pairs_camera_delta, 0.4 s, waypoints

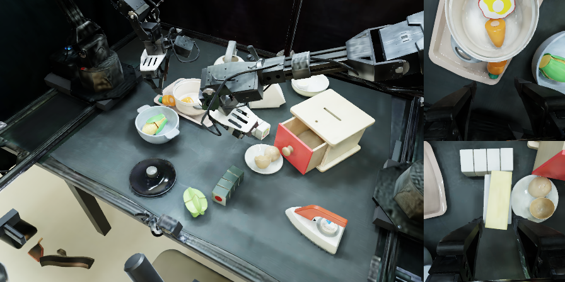R 57 -26 763, 29 37 88, 72 52 -46, 39. L -147 -166 895, 16 67 73, -11 74 -66, 57. Camera 631, 0 -67 -75

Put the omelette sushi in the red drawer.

R: position x=+42 y=-54 z=-76 rotation rx=-18.6 ry=-13.7 rz=+17.8 grip=-15 | L: position x=+0 y=+0 z=+0 rotation rx=+0.0 ry=+0.1 rz=+0.0 grip=-1
